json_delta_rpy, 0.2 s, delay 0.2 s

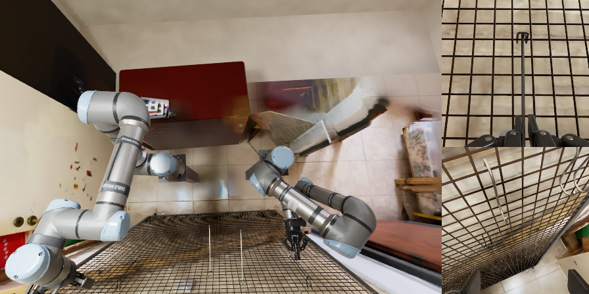R 405 -518 1595, 41 -19 -89, -40 -92 1, 88. L 477 324 1274, 96 -3 27, -4 -100 0, 11. Camera 151 -21 2401, -20 1 -98, 6 100 0

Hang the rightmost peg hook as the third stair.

{"left": {"position": {"x": 1.3, "y": 0.2, "z": 1.7}}}
